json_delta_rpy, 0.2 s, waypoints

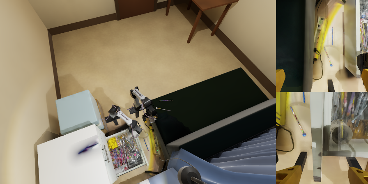R 257 23 261, 1 -1 -100, 0 -100 1, 57. L 273 209 500, 46 2 -89, 0 -100 -2, 94. Camera 609 -64 1914, -43 17 -89, 36 93 0

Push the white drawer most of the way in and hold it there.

{"right": {"position": {"x": -1.1, "y": 8.5, "z": -31.0}, "rotation": {"roll": 0.4, "pitch": 0.6, "yaw": -0.1}, "grip": 0.60}}
